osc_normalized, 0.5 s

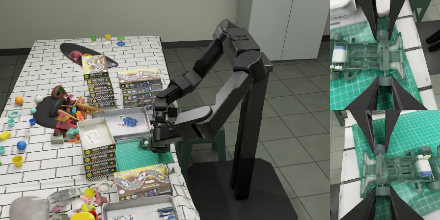R 411 133 15, 10 74 -67, 99 -15 -1, 20. L 417 217 18, -8 -60 -80, -99 13 0, 19. Camera 545 1630 1222, -9 -82 -56, -99 11 0

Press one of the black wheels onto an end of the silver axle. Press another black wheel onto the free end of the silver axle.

[0.000, 0.021, 0.001, 0.000, 0.000, 0.000, 0.76, -0.002, -0.022, 0.002, 0.000, 0.000, 0.000, 0.85]
